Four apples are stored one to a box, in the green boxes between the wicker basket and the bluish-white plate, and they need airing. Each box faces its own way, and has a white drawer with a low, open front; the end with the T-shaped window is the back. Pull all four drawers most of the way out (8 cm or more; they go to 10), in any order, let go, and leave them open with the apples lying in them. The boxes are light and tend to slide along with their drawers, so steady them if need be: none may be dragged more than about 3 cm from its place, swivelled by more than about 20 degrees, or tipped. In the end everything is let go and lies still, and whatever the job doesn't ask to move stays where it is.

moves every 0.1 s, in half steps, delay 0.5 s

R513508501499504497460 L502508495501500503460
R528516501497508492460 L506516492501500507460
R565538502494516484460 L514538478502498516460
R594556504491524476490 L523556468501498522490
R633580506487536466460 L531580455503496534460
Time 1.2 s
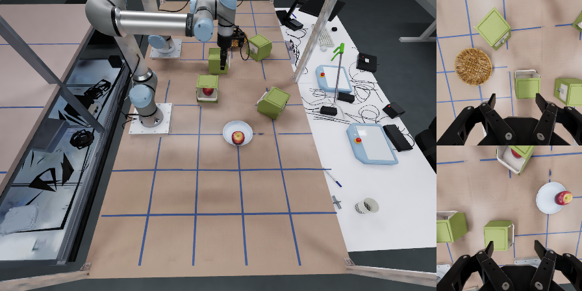C560 R504676475494600500492499400088 L520666588503600500489501401087

R662598508485544460460 L538600443502496540460
R686612510483550453460 L542614433503496547460
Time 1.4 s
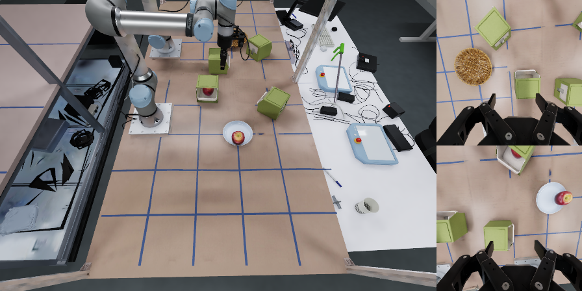C560 R504676475495600500491499400088 L520666588503600500489501401087

R699620509480554450460 L545622428504496550460
R706622509481554448461 L547626427503496552460
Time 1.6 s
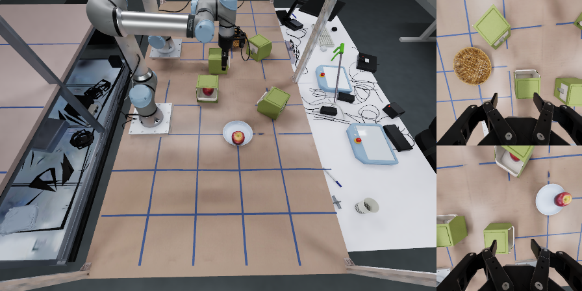C560 R506677475496600499490499401076 L520667588502600500489501401080

R706624509479556447475 L547626427503496552467
R692614510482552451488 L543618432505496548483
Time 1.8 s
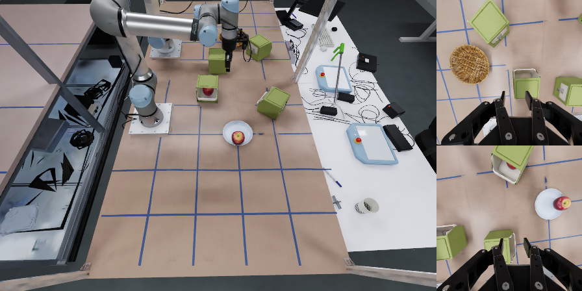C560 R515682476503600496482497402048 L522672585494600501490500401048

R680604509483548453492 L541610437504496545491
R643584508486538461500 L531590448504496537493
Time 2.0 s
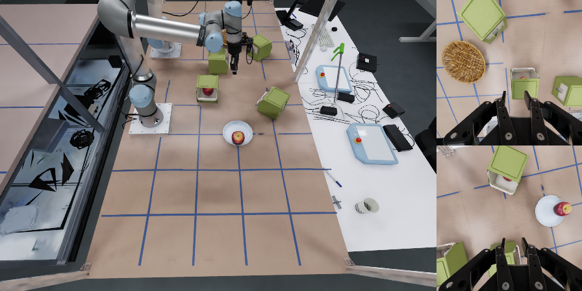C560 R526688476512599492472495404032 L525678581485599501491500400038

R612566508489530471500 L524570460502496529500
R572544505494520480500 L516546474501498518500
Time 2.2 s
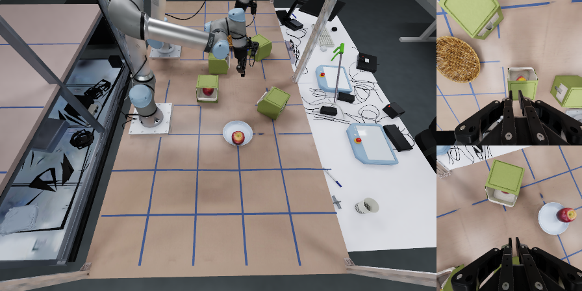C560 R535694476519597487463495407012 L527684578477597502491500400017

R544526504497512488500 L509528484501498512500
R523514503499506493500 L504516491
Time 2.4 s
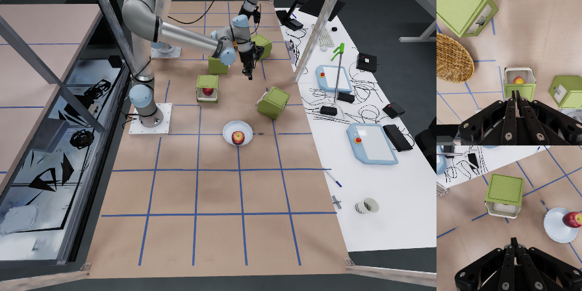C560 R550703477529593479450496414001 L531693573464593503492500400004

R512506503 L502508495
R505502502 L502504496
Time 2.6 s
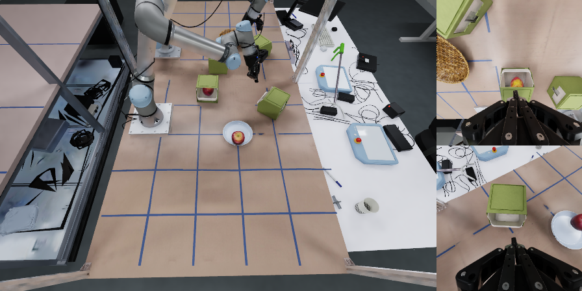C560 R560709477535590473442498418000 L533699569457590503493500400000

R504500502
hold
